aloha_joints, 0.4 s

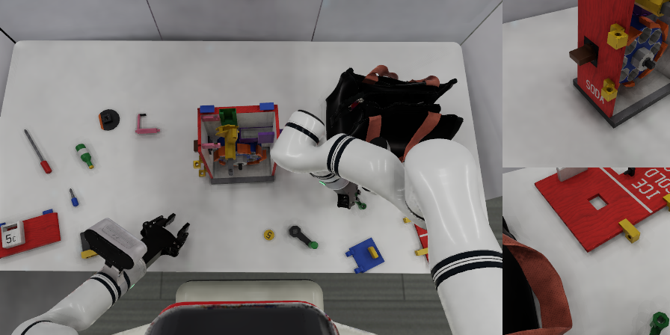R joints 69 109 -156 -46 -111 -87 -16, 298 -242 43, -11 -48 -87, -96 27 -2, 10. L joints 39 -104 122 118 138 36 -145, 229 147 87, 58 -41 -71, -55 -83 3, 31. Camera 147 -11 866, 25 0 -97, -1 -100 0
[0.680, -1.816, 2.126, 2.057, 2.401, 0.633, -2.527, 0.51, 1.209, 1.907, -2.722, -0.797, -1.942, -1.523, -0.285, 0.17]

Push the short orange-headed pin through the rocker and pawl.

[0.677, -1.916, 1.995, 2.141, 2.457, 0.932, -2.817, 0.52, 1.207, 1.908, -2.719, -0.796, -1.945, -1.524, -0.286, 0.00]
